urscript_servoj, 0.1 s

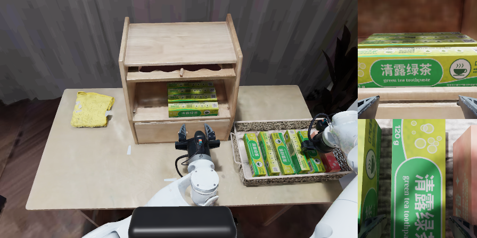R joints 6 -41 -74 -47 116 29 27, 464 -543 36, 24 1 -97, 7 -100 0, 56. L joints 74 -87 -30 -98 -27 18 67, 482 -62 190, 98 4 -21, 4 -100 0, 70. Camera 1 3 910, 58 -1 -81, -1 -100 0
servoj([0.1120, -0.7200, -1.2848, -0.8280, 2.0286, 0.4998, 0.4783]) # right
rq_move(81) # right
servoj([1.2867, -1.5206, -0.5278, -1.7071, -0.4783, 0.3143, 1.1730]) # left
rq_move(38) # left

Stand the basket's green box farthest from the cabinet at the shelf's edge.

servoj([0.1063, -0.7222, -1.2806, -0.8228, 2.0385, 0.5034, 0.4730]) # right
rq_move(166) # right
